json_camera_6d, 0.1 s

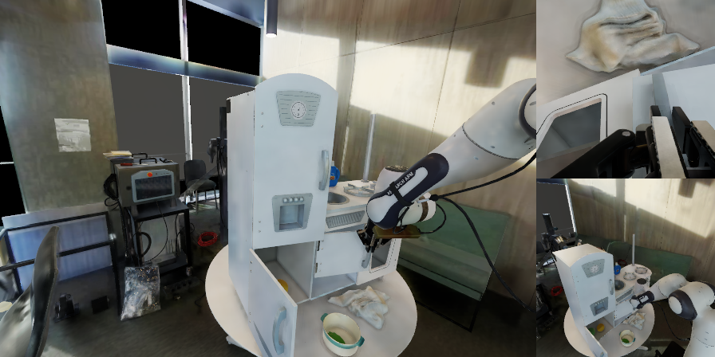R 386 265 843, -2 86 51, -100 -1 -2, 15. Camera 747, 3 -97 -24
{"arm": {"position": [0.386, 0.265, 0.843], "rotation": [0.009, 0.515, -0.857, -1.000, -0.009, -0.016], "gripper": 0.015}}

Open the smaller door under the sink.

{"arm": {"position": [0.369, 0.289, 0.751], "rotation": [-0.205, 0.514, -0.833, -0.978, -0.082, 0.190], "gripper": 0.000}}
